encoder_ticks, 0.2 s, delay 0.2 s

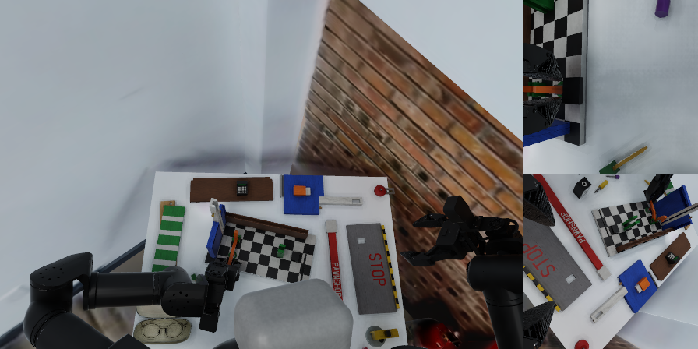R joints 13 -55 -27 -126 -6 56 87, 352 -354 229, 21 55 -81, 85 -52 -13, 92. L joints -62 59 -106 -133 -77 -5 -67, 319 125 48, 45 -9 -89, 20 98 0, 20. Camera 75 47 1248, 41 -1 -91, 1 -100 2
2201,1421,1735,609,1976,2686,3043,92,1348,2721,844,539,1176,1988,1291,20

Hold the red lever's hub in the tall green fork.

2201,1421,1735,609,1976,2686,3043,92,1334,2755,845,482,1181,1977,1274,22
